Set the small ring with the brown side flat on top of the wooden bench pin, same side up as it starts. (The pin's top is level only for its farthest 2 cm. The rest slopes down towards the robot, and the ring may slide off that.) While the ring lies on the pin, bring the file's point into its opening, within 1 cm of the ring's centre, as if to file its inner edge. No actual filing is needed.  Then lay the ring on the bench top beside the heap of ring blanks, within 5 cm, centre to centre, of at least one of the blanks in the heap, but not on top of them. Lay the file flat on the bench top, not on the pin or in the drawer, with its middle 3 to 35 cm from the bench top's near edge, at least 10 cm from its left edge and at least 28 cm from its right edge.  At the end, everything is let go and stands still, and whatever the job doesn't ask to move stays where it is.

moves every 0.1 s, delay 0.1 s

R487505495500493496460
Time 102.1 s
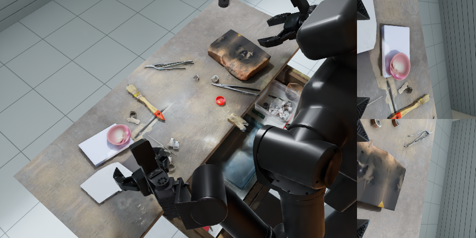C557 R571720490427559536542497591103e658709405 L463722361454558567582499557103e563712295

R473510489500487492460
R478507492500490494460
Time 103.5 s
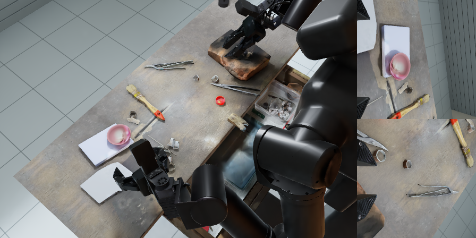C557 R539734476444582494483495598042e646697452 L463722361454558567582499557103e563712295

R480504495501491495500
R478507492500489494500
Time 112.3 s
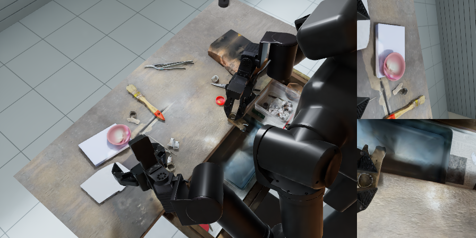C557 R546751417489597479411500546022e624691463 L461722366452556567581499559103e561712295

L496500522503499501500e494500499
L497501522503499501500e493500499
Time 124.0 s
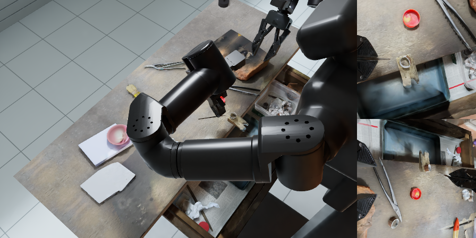C557 R570726464460576449421500562040e673669459 L534739412526597504555489417004e485663340

L504498505499504502497
L504498504499504502497e501488513
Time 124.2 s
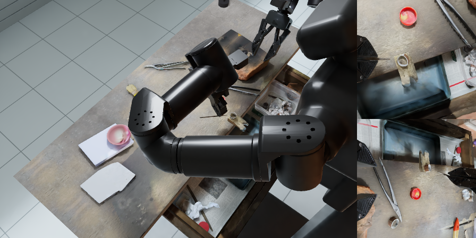C557 R570726464460576449421500562040e673669459 L534739412525597502553488416004e485662343

L504497505499504502497e501487513
L503497504499503502497
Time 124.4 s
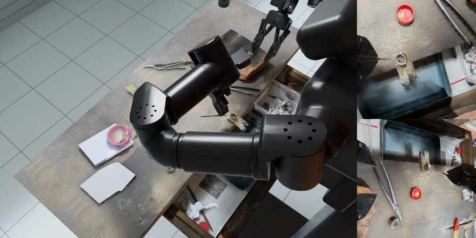C557 R570726464460576449421500562040e673669459 L535739413523597500551488415004e485660346

L503498502
hold
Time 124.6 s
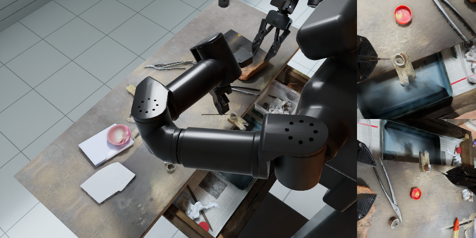C557 R570726464460576449421500562040e673669459 L536739413523597500550488414004e486659347

hold
hold
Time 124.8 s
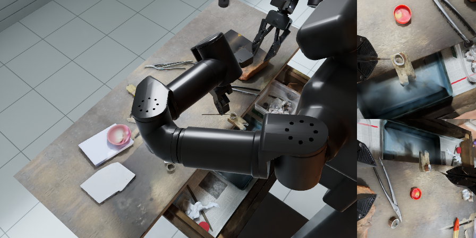C557 R570726464460576449421500562040e673669459 L536739413523597500550488414004e486659347

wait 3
L503503501
L505506502
L506508502
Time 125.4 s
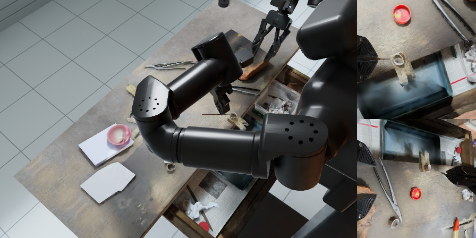C557 R570726464460576449421500562040e673669459 L537740414523597500550488414004e486660348

L504508501
L503507501
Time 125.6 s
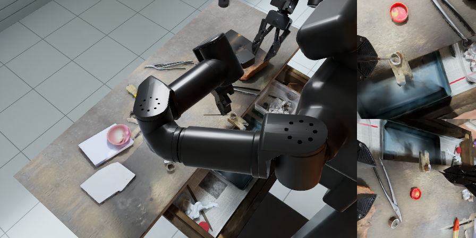C557 R570726464460576449421500562040e673669459 L538741414523597499550488414004e487661348

L503506502
L503505503e501498504
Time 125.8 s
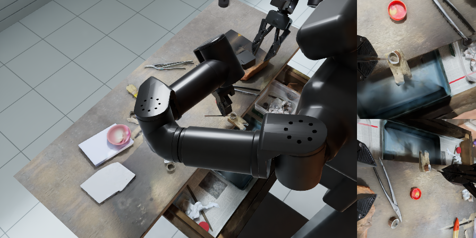C557 R570726464460576449421500562040e673669459 L539742414523597499550488414004e487661349

L502506503e501497504
L501503502
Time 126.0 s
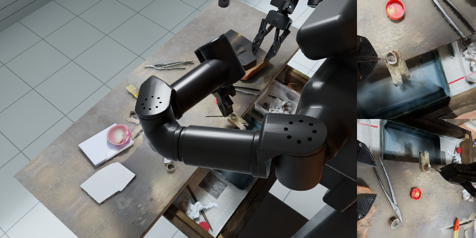C557 R570726464460576449421500562040e673669459 L539743414523597500550488414004e487661350

hold
hold
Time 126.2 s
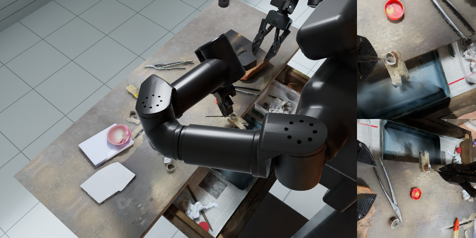C557 R570726464460576449421500562040e673669459 L539743414523597500550488414004e487661350

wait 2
L494490499502500498497
L489479497503500496497
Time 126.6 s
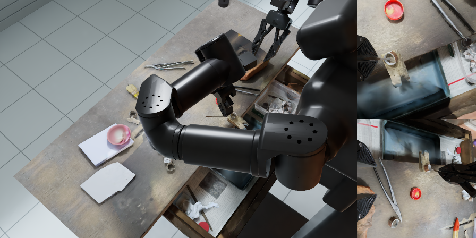C557 R570726464460576449421500562040e673669459 L539742414524597500549488414004e486660348

L484486501508499491497
L483499505512499487497
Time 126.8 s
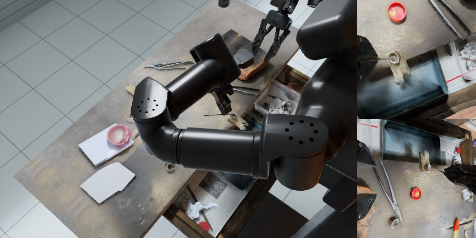C557 R570726464460576449421500562040e673669459 L538738415531595506548490413004e484660341

L479511502511497487497
L480514503511497487497
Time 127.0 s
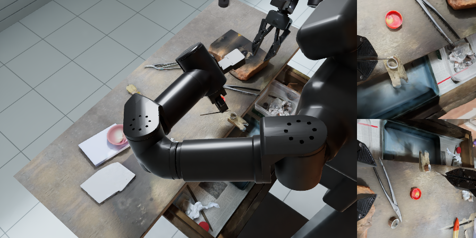C557 R570726464460576449421500562040e673669459 L534739416540591514547493412004e482662332

L482516503511497486497
L481518503511497486497
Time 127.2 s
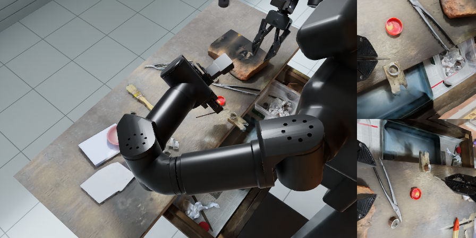C557 R570726464460576449421500562040e673669459 L532741418549584523548496412004e482665323

L486521500507498490497
L492521497503498495497
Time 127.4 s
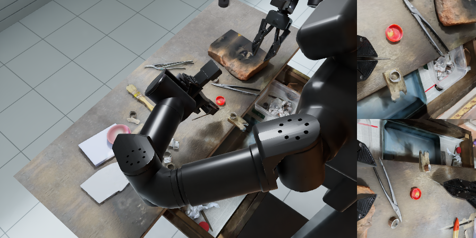C557 R570726464460576449421500562040e673669459 L528745419555578529549498413004e483668319

L498516498502499497497
L497513499501500498497
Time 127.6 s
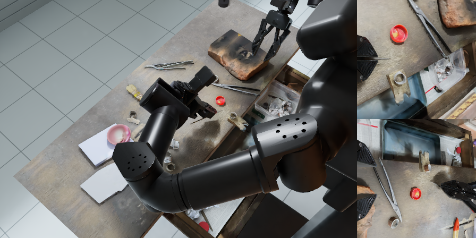C557 R570726464460576449421500562040e673669459 L528748418557576531549498413004e484670318

L497511500501500499497
L499509500501500499497
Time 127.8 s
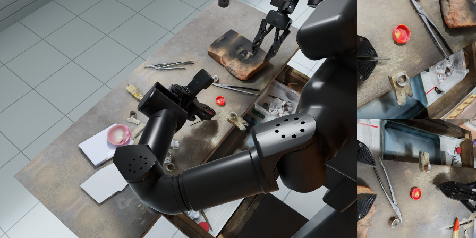C557 R570726464460576449421500562040e673669459 L528750419558575531549498413004e485671317

L499508499501500499497
L498508499502500499497
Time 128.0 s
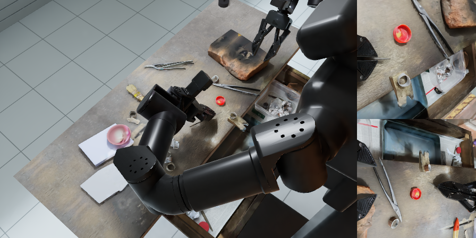C557 R570726464460576449421500562040e673669459 L528751419559574532550498413004e485672317

L498508500
L498509499501500499497
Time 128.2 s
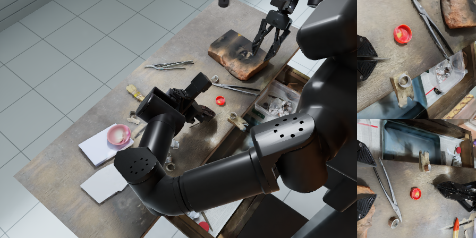C557 R570726464460576449421500562040e673669459 L527752419560573533550499413004e485673317

L499505500
L499503499
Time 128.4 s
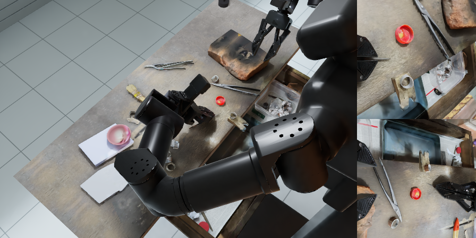C557 R570726464460576449421500562040e673669459 L527753419560572534550499413004e486674317

hold
hold
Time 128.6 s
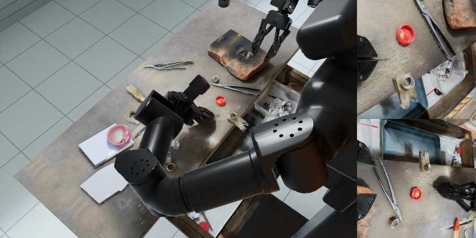C557 R570726464460576449421500562040e673669459 L527753419560572534550499413004e486674317

hold
L500500500500500501537
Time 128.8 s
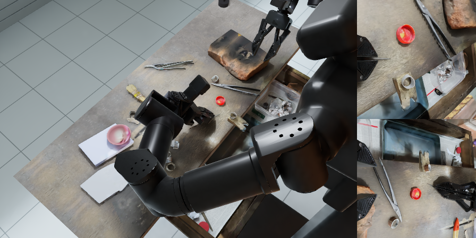C557 R570726464460576449421500562040e673669459 L527754419560572534550499413004e486674317

L500500500500500501537
L501481500498500504529
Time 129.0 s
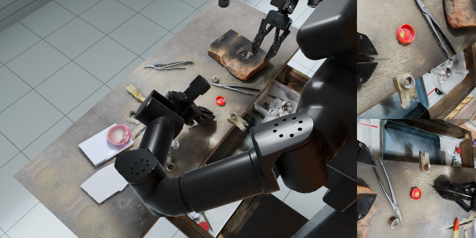C557 R570726464460576449421500562040e673669459 L527754419560573533549499413028e485673317

L501462500496499507511
L513461503495499510500
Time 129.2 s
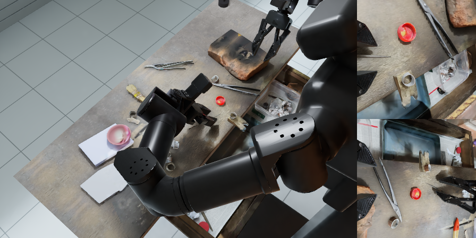C557 R570726464460576449421500562040e673669459 L528748418556577531550498414039e484670317

L521475503494498513500
L533485502494499513500
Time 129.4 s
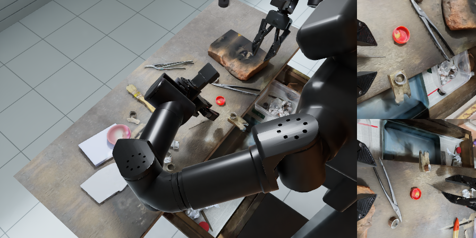C557 R570726464460576449421500562040e673669459 L530743418547584528553498415039e483667321

L536492501493499513500
L536497501493500513500
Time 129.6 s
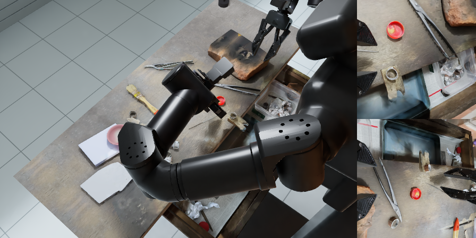C557 R570726464460576449421500562040e673669459 L536743418537590524556499417039e483666329

L534498502494501511500
L525499501496501507500
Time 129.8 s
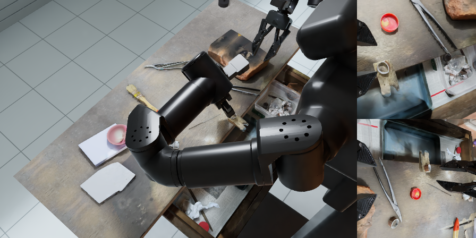C557 R570726464460576449421500562040e673669459 L542743418529594519556500417039e485667338

L515506501498501504500
L507512499497500503500
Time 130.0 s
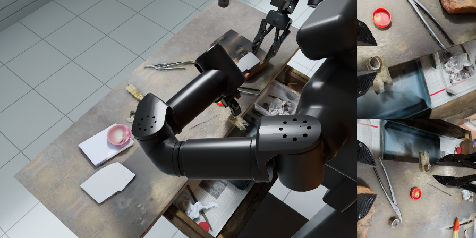C557 R570726464460576449421500562040e673669459 L545743419526595518556501417039e488669343

L504514498497500503500
L503511499
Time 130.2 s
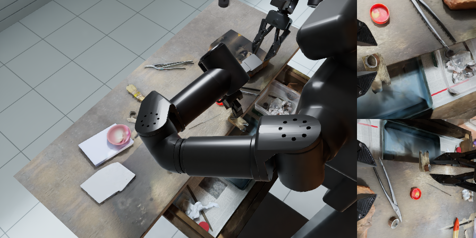C557 R570726464460576449421500562040e673669459 L546746419524596516556500417039e489670345

L502509499499500502500e501496507
L501508499e501494508
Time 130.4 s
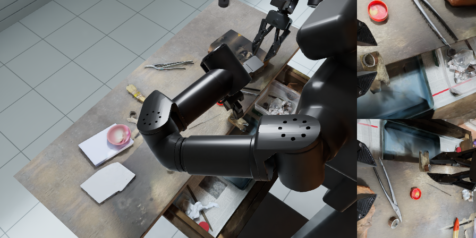C557 R570726464460576449421500562040e673669459 L546748418523596516556500417039e489670347

L500505500499500502500
L500505499
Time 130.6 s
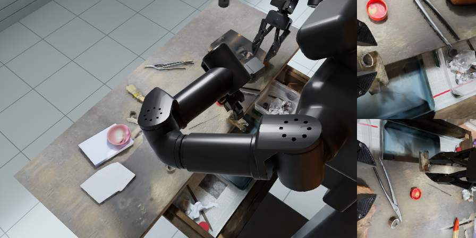C557 R570726464460576449421500562040e673669459 L546749419522596516556501417039e489669348

L502506498498500501500
L502507497
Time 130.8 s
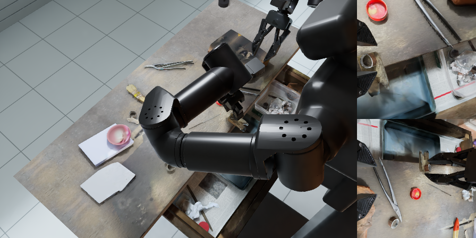C557 R570726464460576449421500562040e673669459 L546750419521597515556500417039e490669349

L502504498e500495505
L500502498e499494504
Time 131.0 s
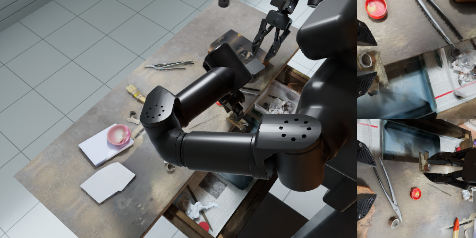C557 R570726464460576449421500562040e673669459 L547751418522597514556499417039e490669350

L498499500
hold
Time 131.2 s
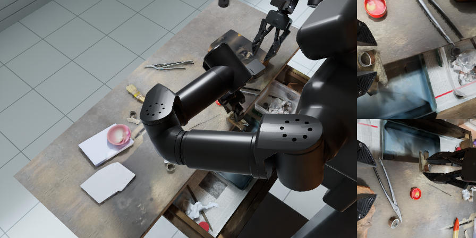C557 R570726464460576449421500562040e673669459 L547751419521597514556500417039e490668350

hold
hold
L500500499500500501473
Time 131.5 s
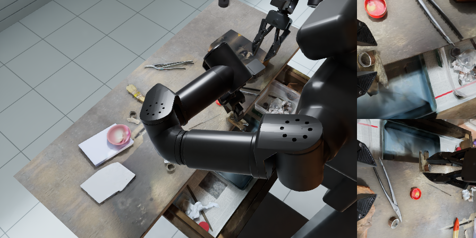C557 R570726464460576449421500562040e673669459 L547751418521597514556500417039e490668350

L500500499500500501473
L502500499500501500480
